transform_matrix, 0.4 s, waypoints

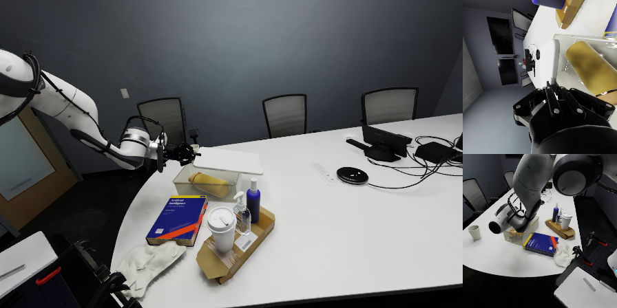R 728 103 206, 56 -77 -30, -17 25 -95, 14. Camera 205 -480 590, 72 52 -46, 54 -84 -11
matrix: -0.810 -0.166 0.562 0.728 -0.586 0.246 -0.772 0.103 -0.010 -0.955 -0.297 0.206; gripper: 0.014

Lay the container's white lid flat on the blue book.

matrix: -0.870 -0.087 0.485 0.572 -0.493 0.150 -0.857 0.169 0.001 -0.985 -0.173 0.234; gripper: 0.000
